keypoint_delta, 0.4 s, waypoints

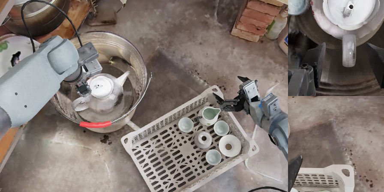R 265 1205 413, -46 57 68, 83 1 56, 101. L -189 1181 395, 7 100 6, 53 2 -85, 47. Camera 1444, 0 95 30, 100 0 0

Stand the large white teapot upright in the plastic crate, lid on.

L494509485486500492491502485
